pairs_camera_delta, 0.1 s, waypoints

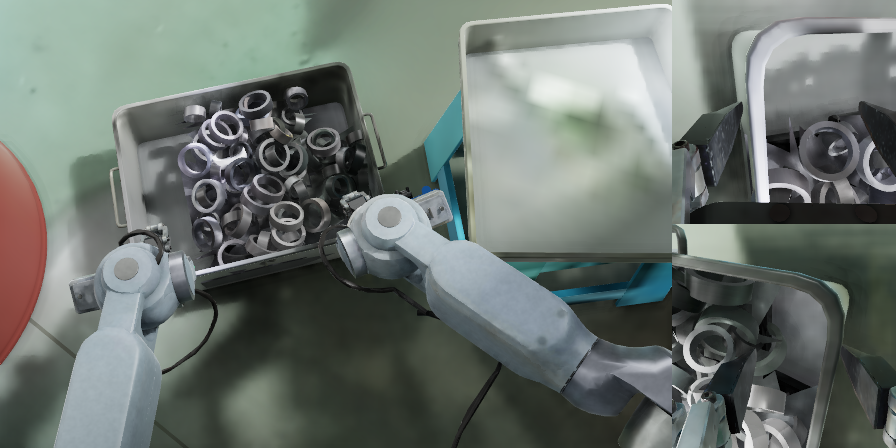R 32 3 1181, -11 -4 99, 37 92 7, 57. L -248 58 1157, -9 -4 100, -23 -97 -6, 75. Camera 1195, 0 -36 -93

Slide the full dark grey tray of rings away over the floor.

R: position x=-1 y=-9 z=-4 rotation rx=+2.3 ry=-0.4 rz=+0.6 grip=-4 | L: position x=-2 y=-7 z=-1 rotation rx=+1.5 ry=-0.2 rz=+0.2 grip=-4
